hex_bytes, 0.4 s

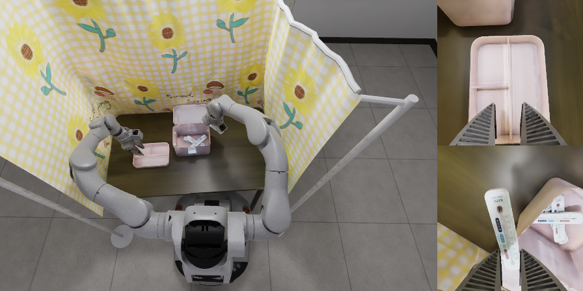R -46 1243 815, -13 91 40, -77 16 -61, 29. L -450 1340 672, 26 97 2, 7 0 -100, 40. Camera 1425, 0 88 47, 100 -1 0

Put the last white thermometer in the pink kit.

6DCA1B79E74B7C1707CDE800800800800800800AAF
